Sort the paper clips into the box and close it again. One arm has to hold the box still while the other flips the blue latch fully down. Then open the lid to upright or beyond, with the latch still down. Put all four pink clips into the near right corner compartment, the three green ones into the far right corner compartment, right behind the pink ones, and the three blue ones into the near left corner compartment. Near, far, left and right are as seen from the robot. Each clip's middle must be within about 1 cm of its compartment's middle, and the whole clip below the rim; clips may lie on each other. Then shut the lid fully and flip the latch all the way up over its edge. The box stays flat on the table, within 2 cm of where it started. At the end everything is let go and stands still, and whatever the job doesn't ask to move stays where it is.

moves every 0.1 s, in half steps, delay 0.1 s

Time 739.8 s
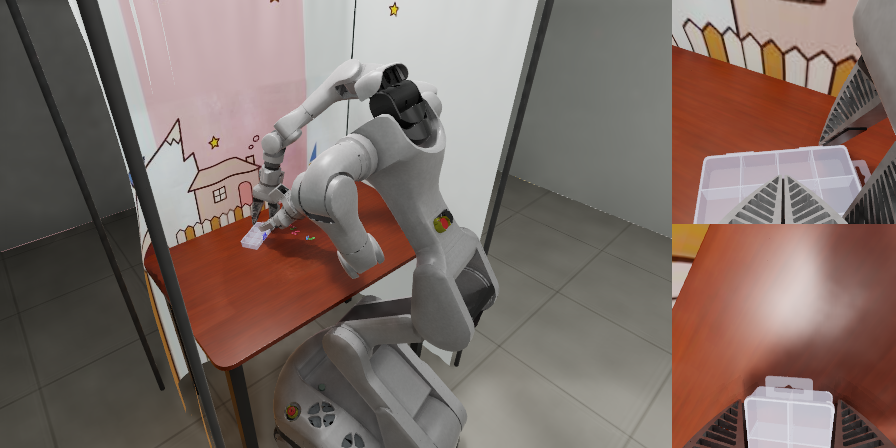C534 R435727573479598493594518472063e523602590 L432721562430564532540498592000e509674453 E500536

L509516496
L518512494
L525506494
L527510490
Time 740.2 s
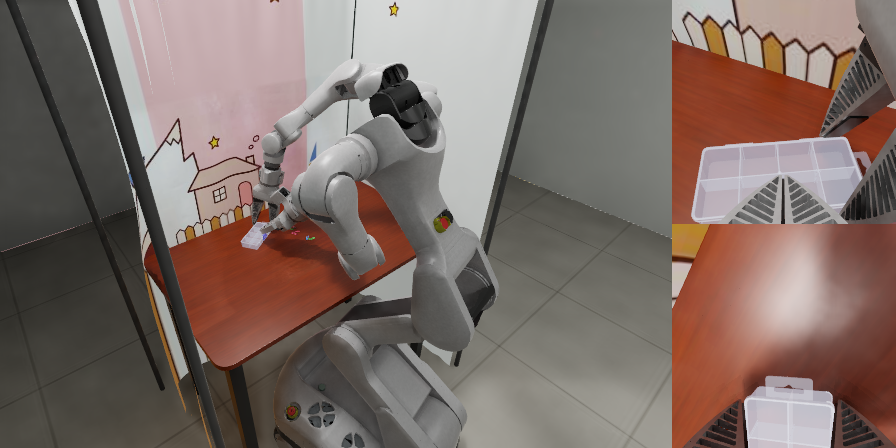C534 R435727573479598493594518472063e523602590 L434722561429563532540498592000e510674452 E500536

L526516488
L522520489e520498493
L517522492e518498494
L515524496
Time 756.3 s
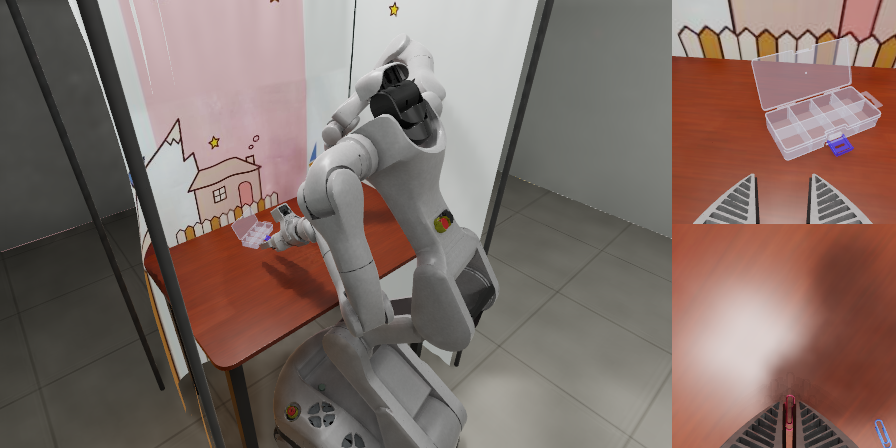C534 R502722591500600501598500479006e564584597 L442716534444561556570499572037e510675408 E500536

hold
R502502496
R502502496
R502500496
R500500497
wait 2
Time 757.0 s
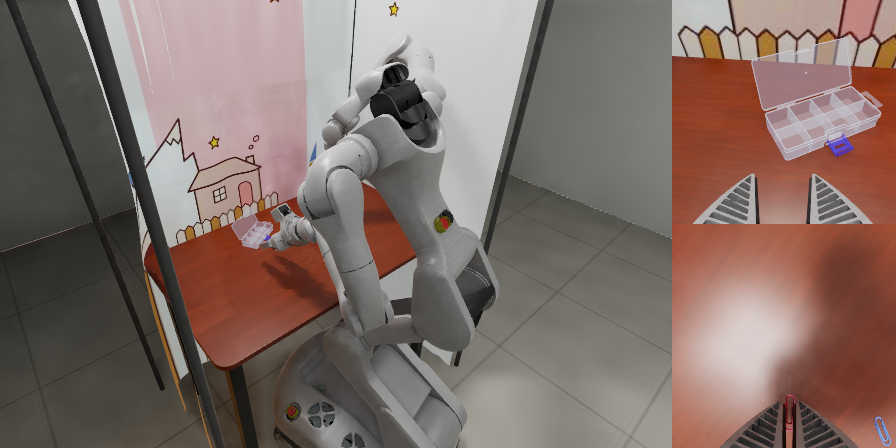C534 R502722591500600501598500479006e563583597 L442716534444561556570499572037e510675408 E500536

hold
R486500495500506500500
R474498492500510500500
R449496488501518502500
R426496481501526502500
R404502475500538500500
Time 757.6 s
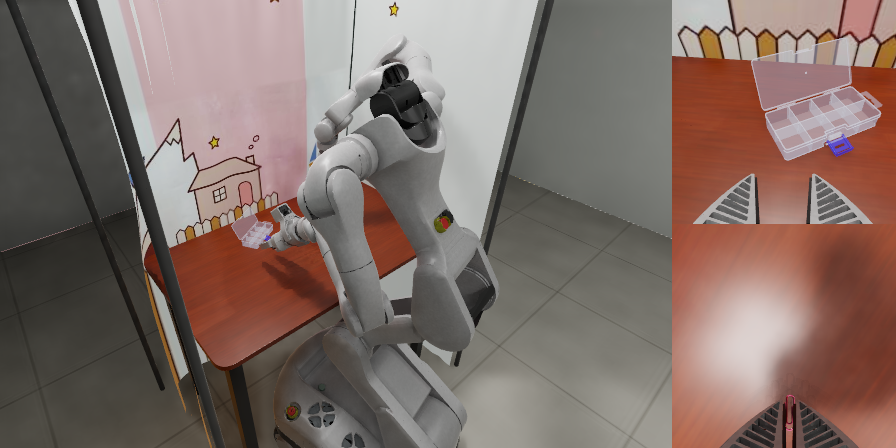C534 R490719587498600500594502467006e555586597 L442716534444561556570499572037e510675408 E500536

R392508469499546498500
R389514468499546498500
R389518465499546498500
R389518465499548498500
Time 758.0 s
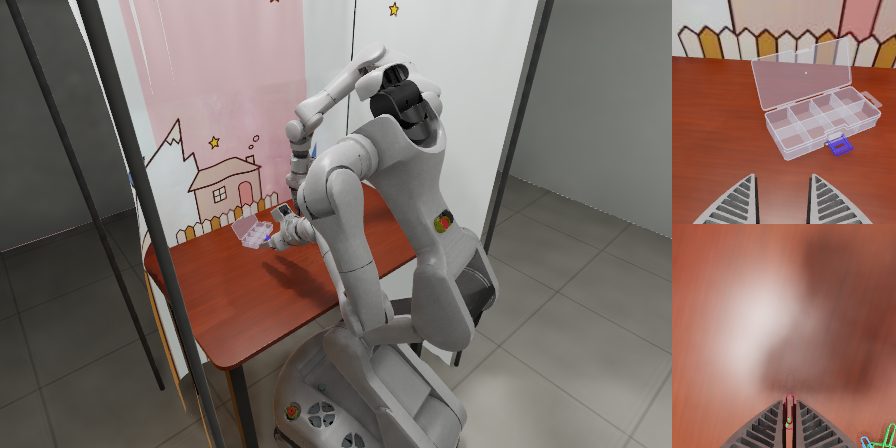C534 R463718579495600499577503436006e535594594 L442716534444561556570499572037e510675408 E500536

R389518465500548497500
R407518469500538497500
R424520472499528498500
R453524480500516500500
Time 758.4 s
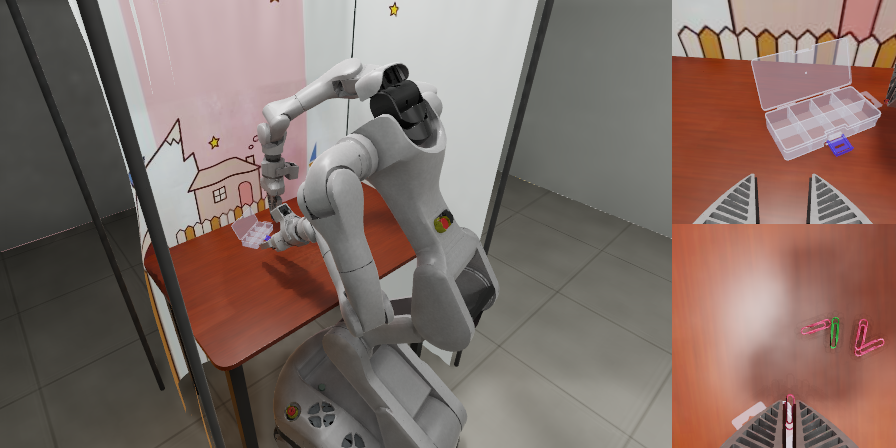C534 R440719573495600499556502417006e517603586 L442716534444561556570499572037e510675408 E500536

R474526485502506499500
R491518492
R498510494
R502506499499500498514
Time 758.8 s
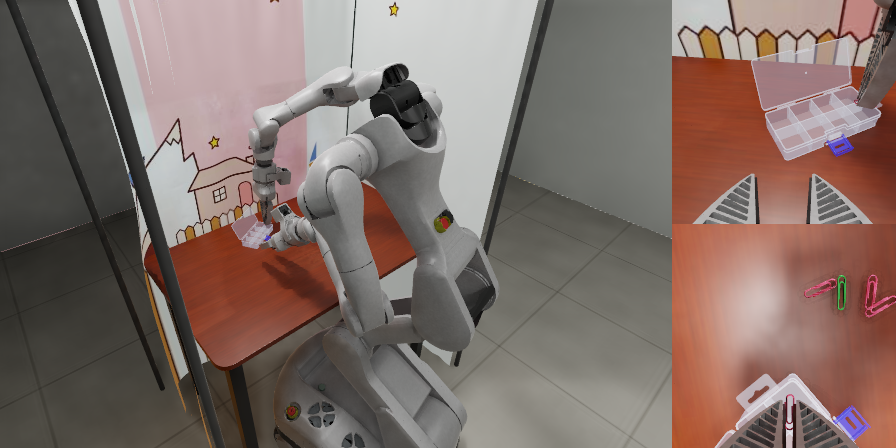C534 R437722571495600500553503415006e512607582 L442716534444561556570499572037e510675408 E500536

R502504499499500498513
R500504500502500499508
R501504502
R503504500e498492501
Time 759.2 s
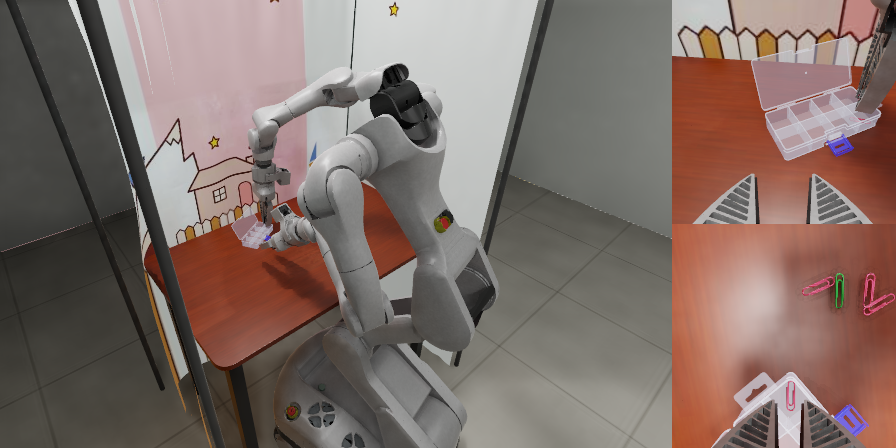C534 R437722571495600500553502415017e511607581 L442716534444561556570499572037e510675408 E500536

R501502502
R494494502
R496496501
hold
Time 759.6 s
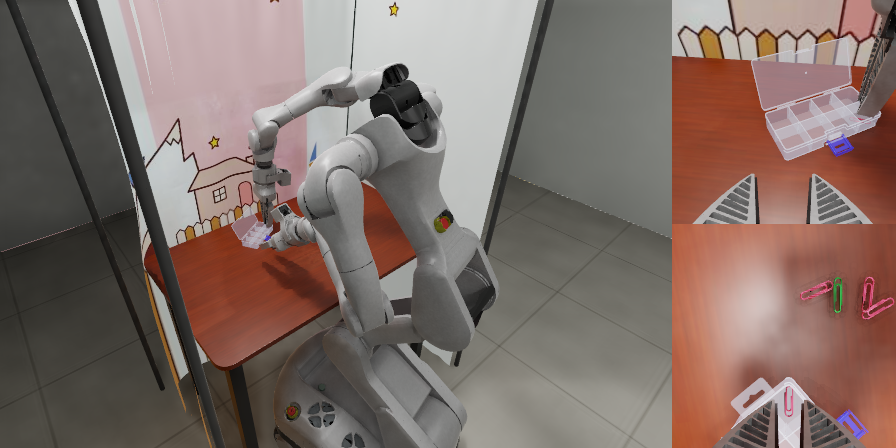C534 R437723571496600500553502415017e511607581 L442716534444561556570499572037e510675408 E500536

hold
hold
hold
hold
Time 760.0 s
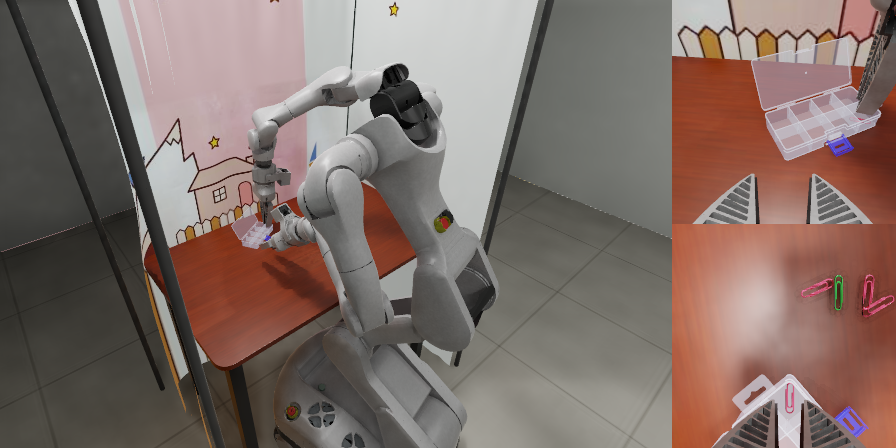C534 R437722571496600500553502415017e510605581 L442716534444561556570499572037e510675408 E500536

Re494472499
Re485444494
R488490504e479430486
R488492504e476428478
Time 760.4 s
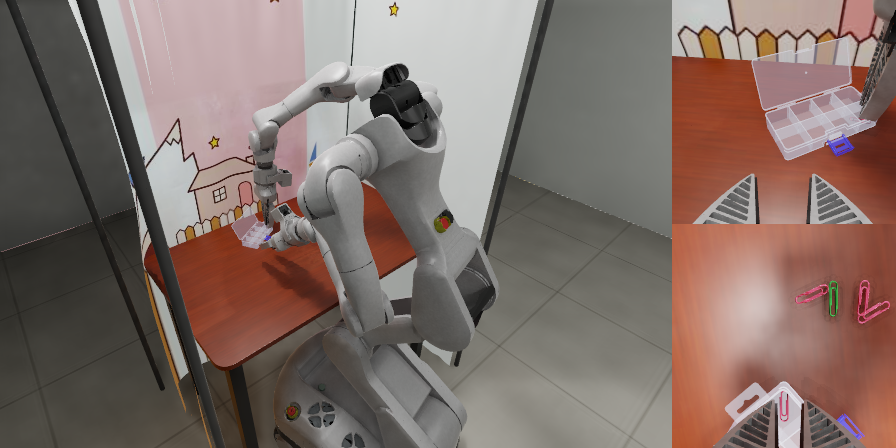C534 R439724570497600499553501415017e508599579 L442716534444561556570499572037e510675408 E500536

R485490504e472424469
R482488503e468422461
R481488504e468426454
R482488506e475446464
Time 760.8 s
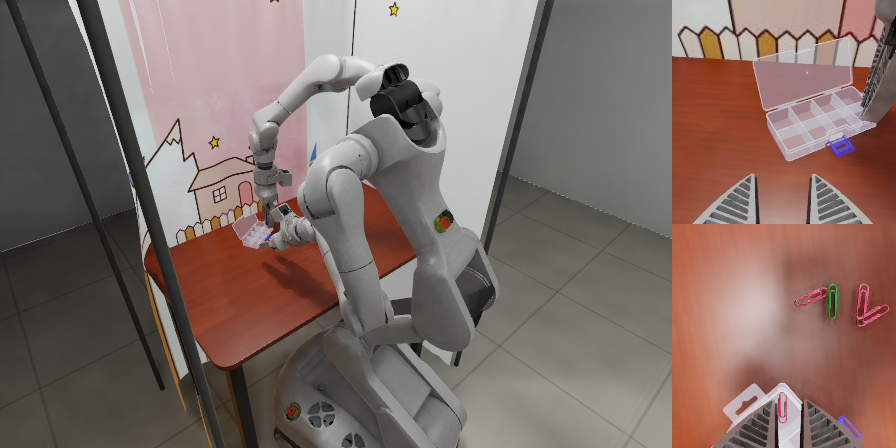C534 R439724570498600500554501416016e504590575 L442716534444560556570499572037e510675408 E500536

R480488507500500507500
R482488513500502507500
R483488520502506506500
R484488525502506506500
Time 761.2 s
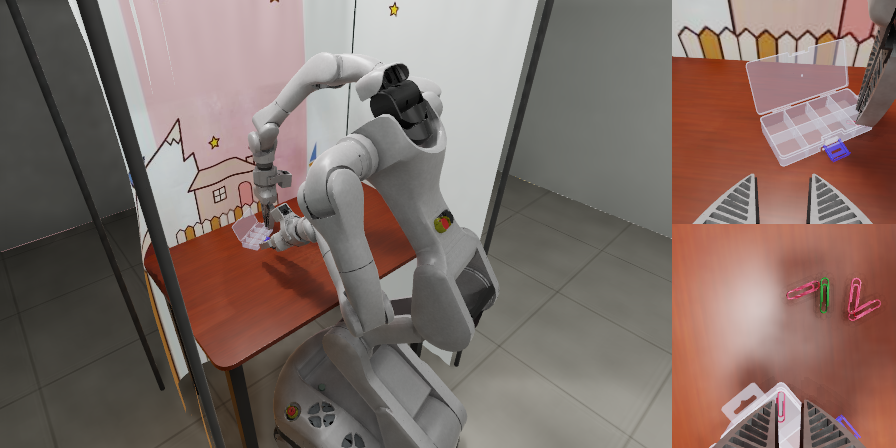C534 R439724568497600499555500417016e502586572 L442716534444560556570499572037e510675408 E500536

R484488525504506505500
R484490525504504505500
R482488526502504506500
R483488528502506506500
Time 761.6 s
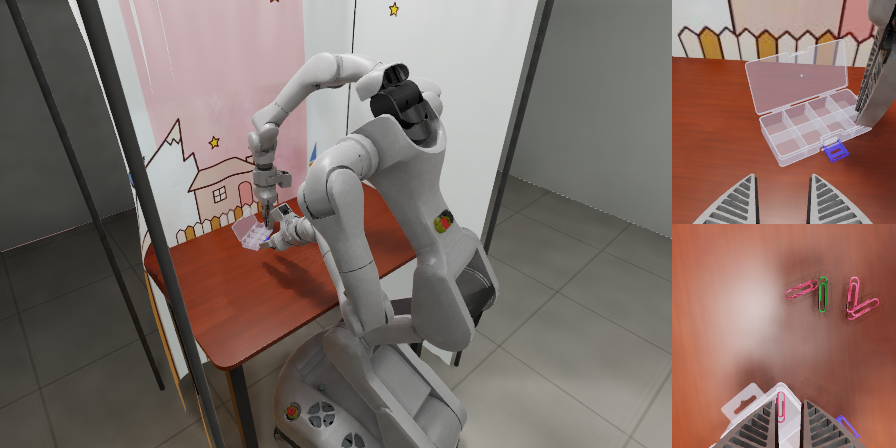C534 R439724568497600499555500417017e502586572 L442716534444560556570499572037e510675408 E500536

R483488528504506505500
R483488528504504505500
R487490522
R488492511
R493496508
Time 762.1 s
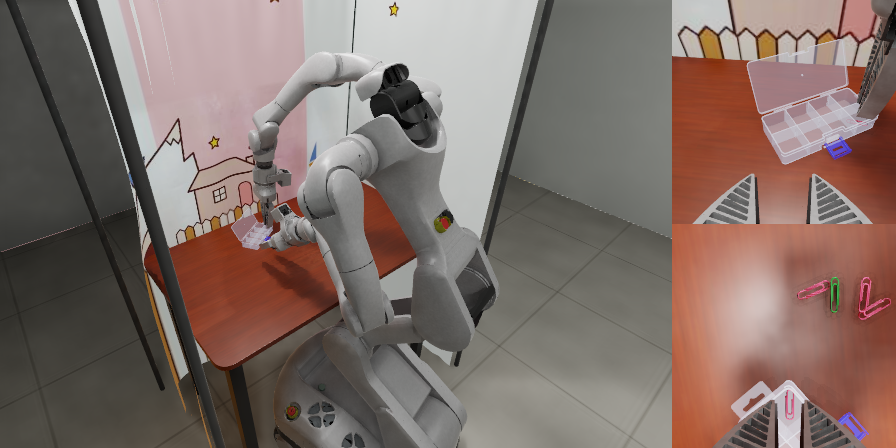C534 R438723570496600500554502416017e502584571 L442716534444560556570499572037e510675408 E500536

R496500505
R498500504
hold
hold
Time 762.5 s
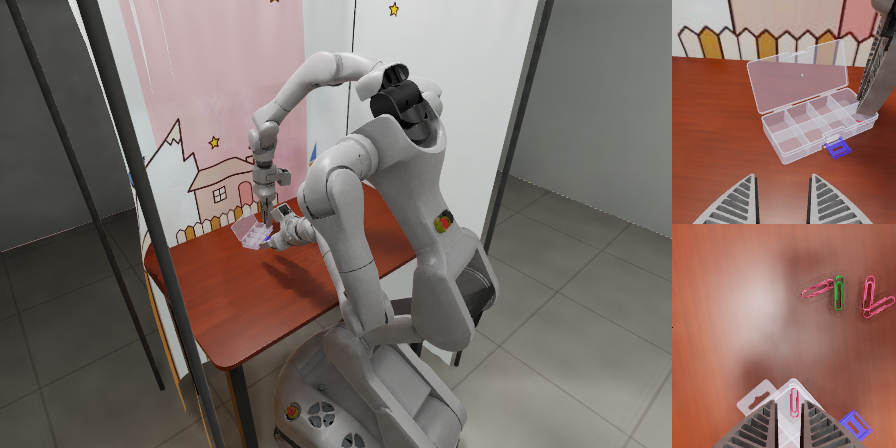C534 R437723571495600500554503416017e503583572 L442716534444560556570499572037e510675408 E500536

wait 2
R510496503
R520490507
R548488514499506498521
R572488516499510498521
R600494513499512498512
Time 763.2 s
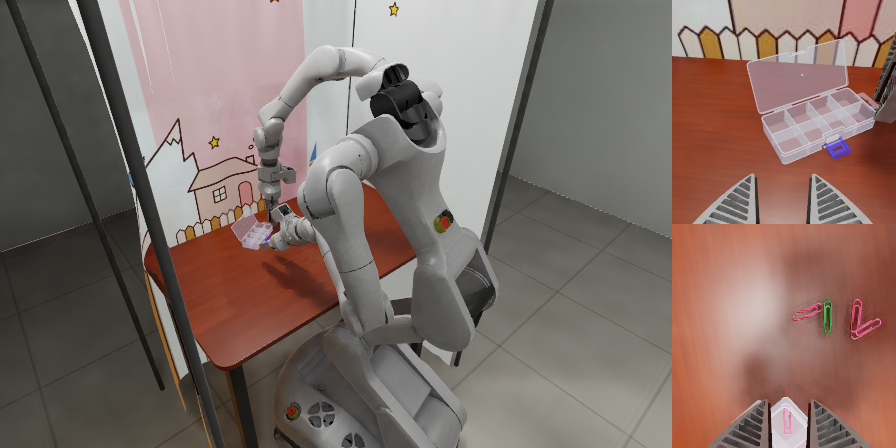C534 R446721573496600500551502414035e508579575 L442716534444560556570499572037e510675408 E500536

R616498508499516498500e575468557
R623502508499518498500e584478559
R626502505498518497500
R626502505498518497500
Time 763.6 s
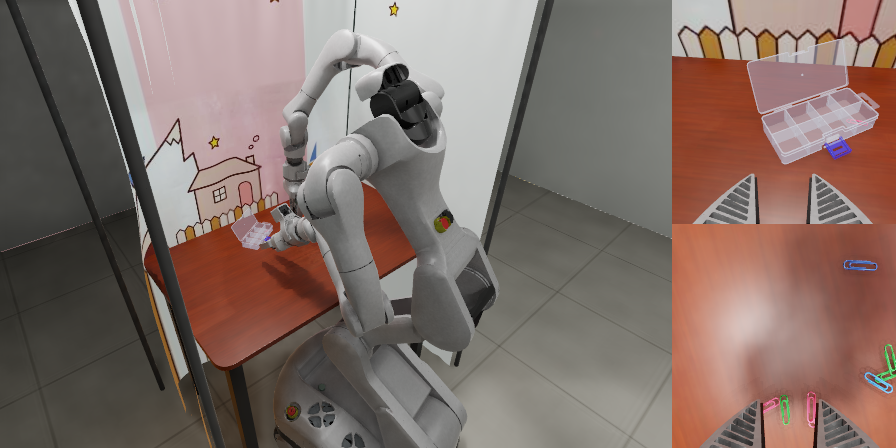C534 R471722575498600500541501409037e522572585 L442716534444560556570499572037e510675408 E500536

R620502503499518498500
R620502503499518498500e609504546
R618502501497518500500e623516545
R621504502497518500500
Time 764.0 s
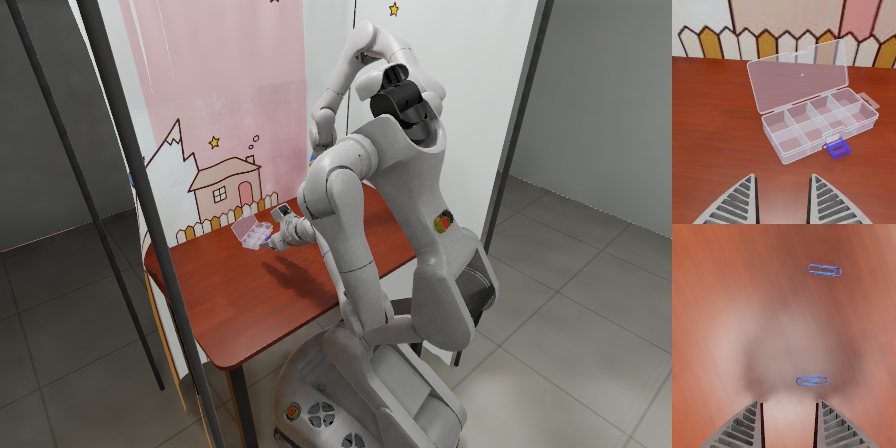C534 R497723577500600500529500404037e541571592 L442716534444561556570499572037e510675408 E500536

R614502502499518498500
R580502500498514501500e604522512
R556504501500508503500e610550510
R539516498500506500500
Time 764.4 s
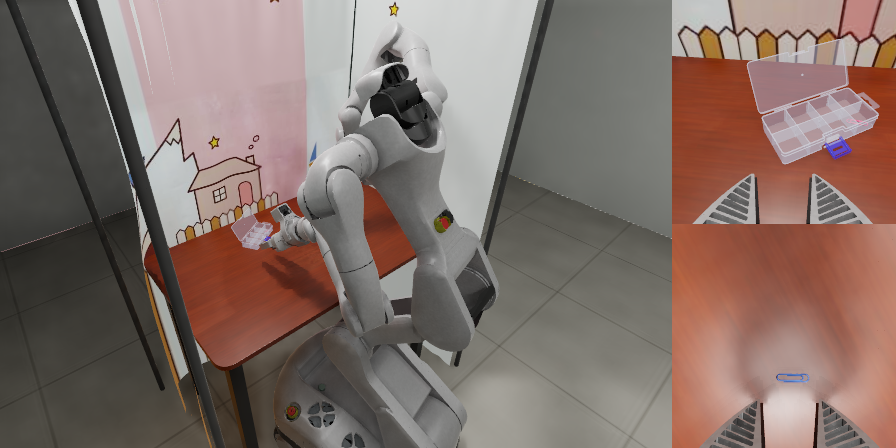C534 R516724578501600500520500402037e560574595 L442716534444561556570499572037e510675408 E500536

R516522495
R508516497e518532504
R502508499e517526502
R506506498
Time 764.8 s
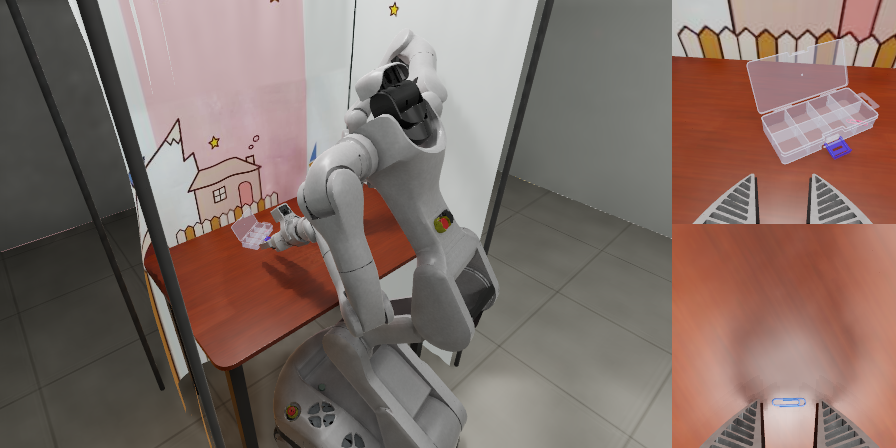C534 R518726578500600500518500402037e568579596 L442716534444561556570499572037e510675408 E500536

R503504500
hold
hold
hold
hold
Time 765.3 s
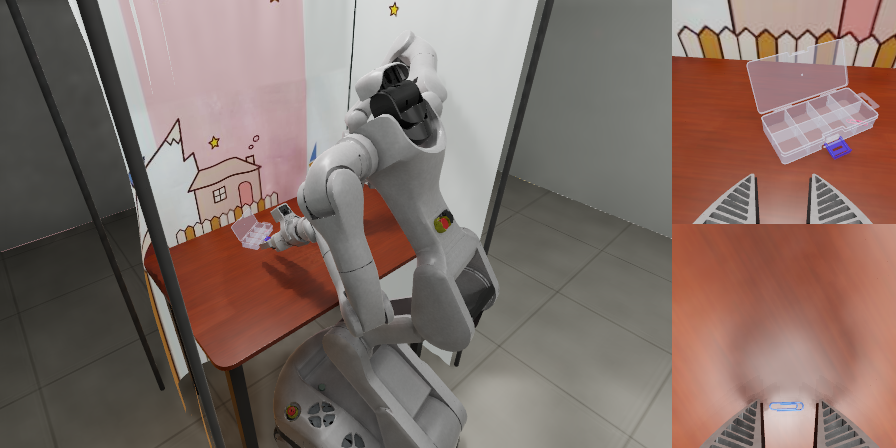C534 R518726578501600500518500402037e569581596 L442716534444561556570499572037e510675408 E500536

hold
R500508503
R500516503
R500516500e518538501
R499512498e527544502
R509512496
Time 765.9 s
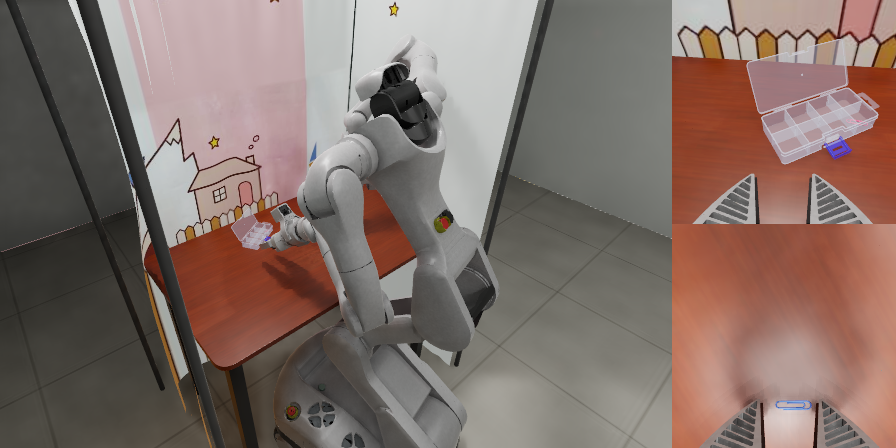C534 R517729579500600501519501402037e570585597 L442716534444561556570499572037e510675408 E500536

R505508496
R502504499e520532497
R502506499e528540497
R508508494499504498495
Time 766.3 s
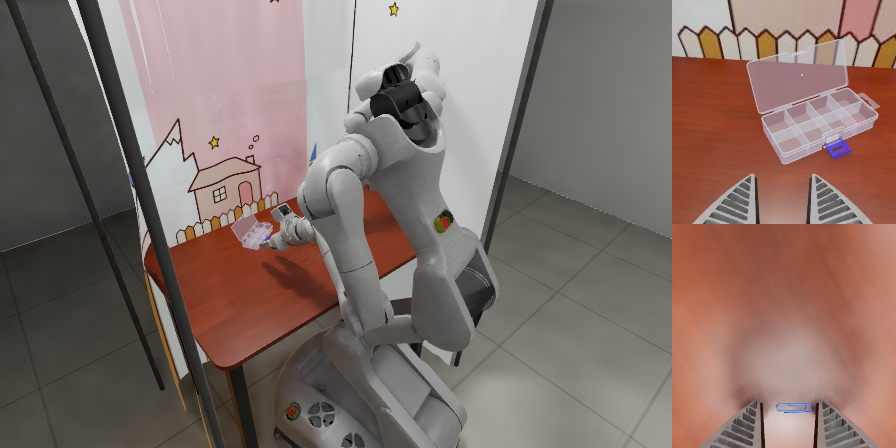C534 R517729579500600501519501402037e573590596 L442716534444560556570499572037e510675408 E500536

R510506493499502498495
R508506494499500498492e518526497
R508502497499500498492e519528496
R513504490496502498492
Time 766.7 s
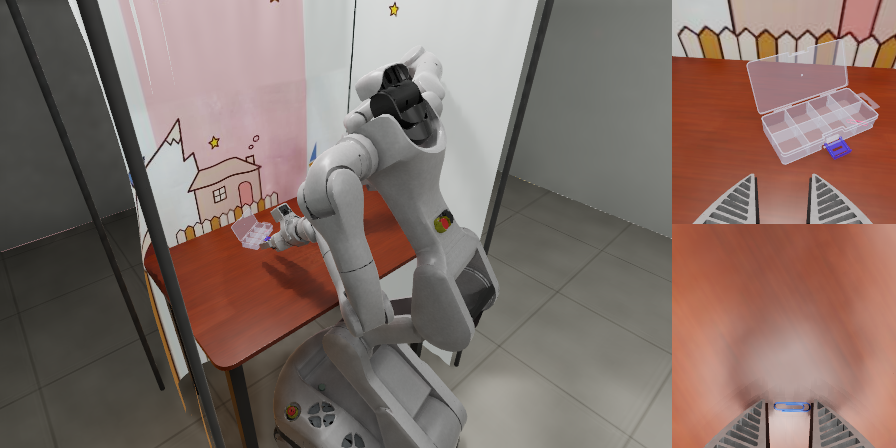C534 R517729579500600501518501402026e576594596 L442716534444560556570499572037e510675408 E500536

R507502492497500500492
R505488494499500498492
R505474494499500498495
R500466497500500500495e518502494
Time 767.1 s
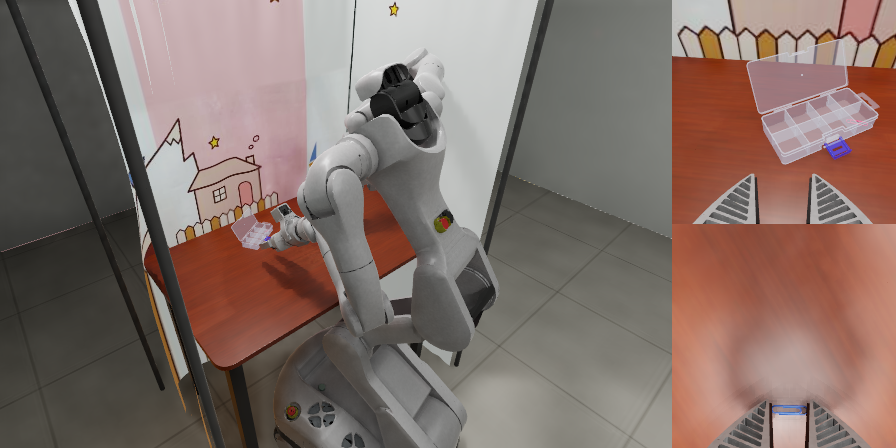C534 R518727579501600501518501402024e578595595 L442716534444560556570499572037e510675408 E500536

R499464498498500501506e520502493
R498478497
R496492498
hold
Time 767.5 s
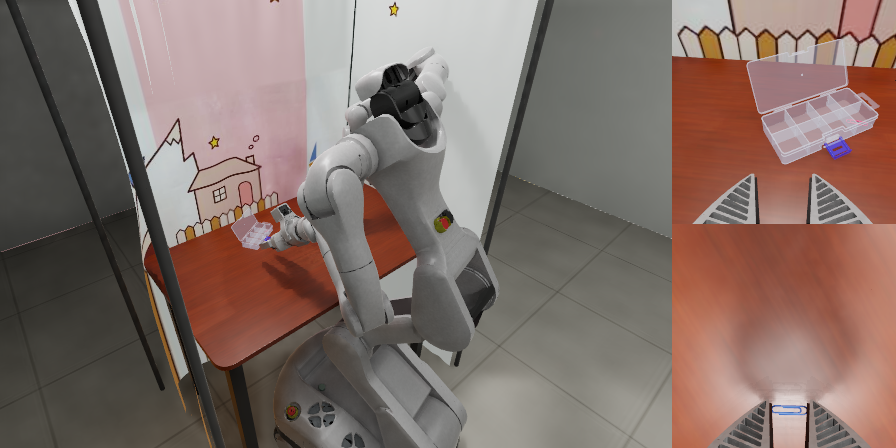C534 R518723579500600500518500402024e580595594 L442716534444560556570499572037e510675408 E500536

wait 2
R487500492
R472498489
R439502475
R418504464
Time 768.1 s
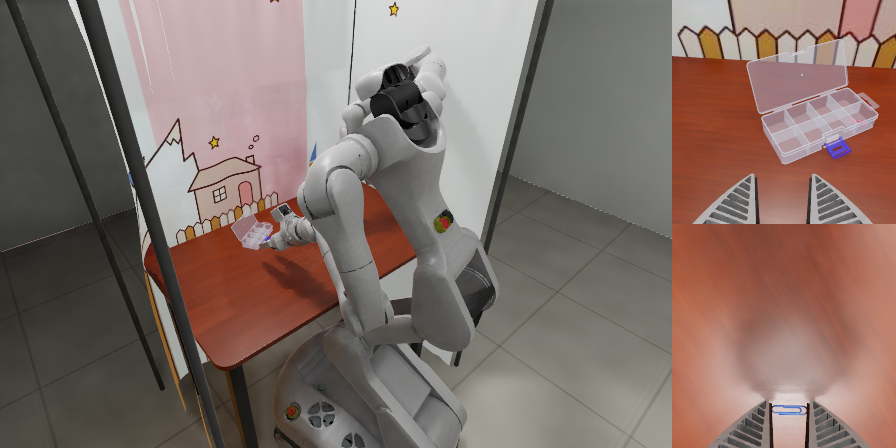C534 R511722576499600500517500402024e571593596 L442716534444560556570499572037e510675408 E500536

R401510454
R389510448
R380508447500492497500
R379506448500488500500
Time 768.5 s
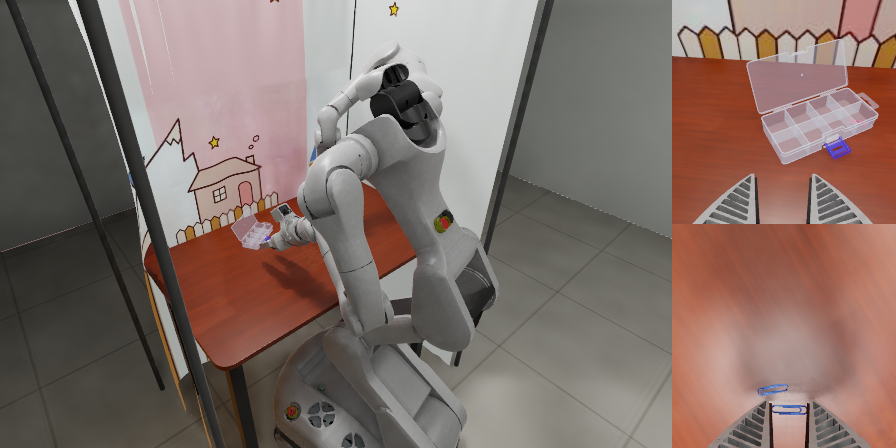C534 R487721567500600500519500402025e546591597 L442716534444560556570498572037e510675408 E500536

R376504448498484501500
R376502448498484501500
R379502448500484500500
R379502445500484500500
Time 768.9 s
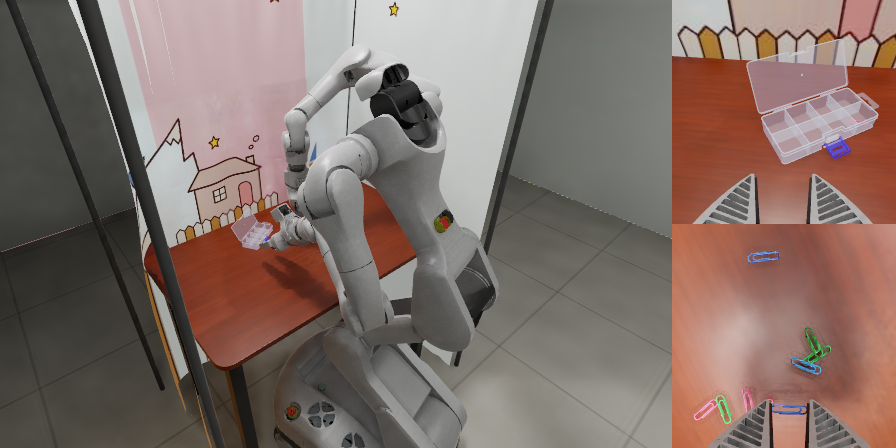C534 R461720558498600500529501404025e522592589 L442716534444560556570498572037e510675408 E500536

R379502448500484503500
R380502450500484503500
R400506457500488500500e423522423
R421510461500492500500e437522429
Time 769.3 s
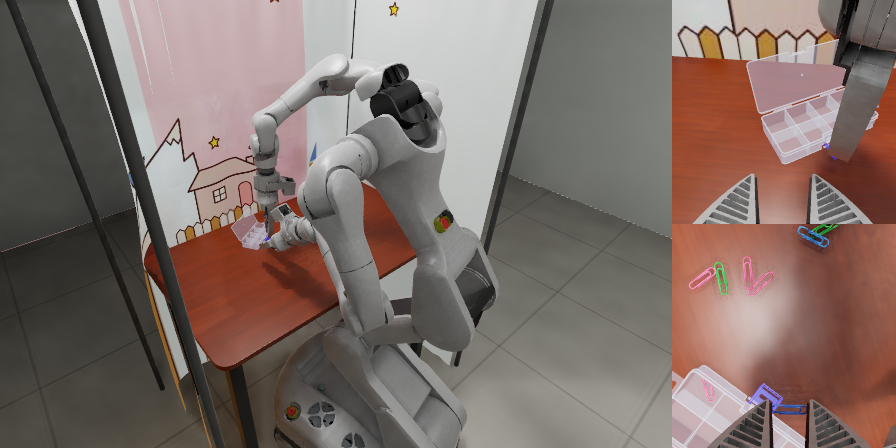C534 R437720549496600499538501407025e505597576 L442716534444560556570498572037e510675408 E500536

R448516477
R468520484
R490516493
R499510496
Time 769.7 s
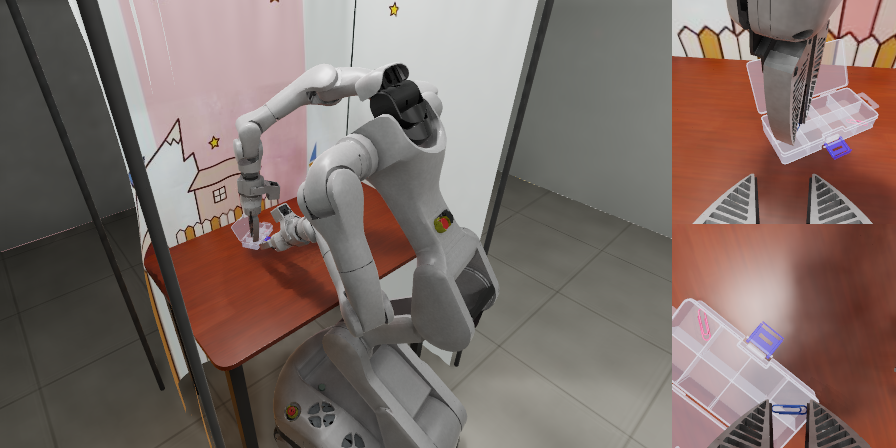C534 R428722546495600500540502408025e498600568 L442716534444560556570498572037e510675408 E500536

R504506499499498498514
R504506499500498500510
R503506498500500500505
R499502496
